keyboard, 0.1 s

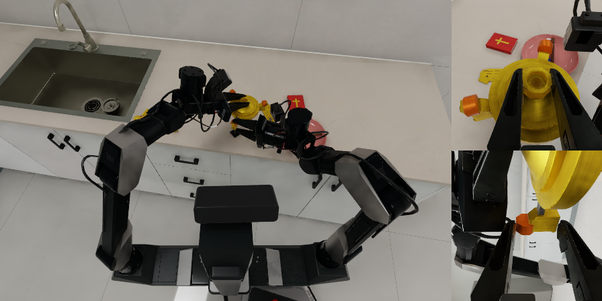R 21 608 435, -91 10 40, 12 99 3, 38. L 40 580 509, 90 28 32, 34 0 -94, 27. Camera 798, -2 87 50, 100 2 0

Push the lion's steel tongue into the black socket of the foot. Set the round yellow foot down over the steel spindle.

R> d1 w2 x38 L> x27
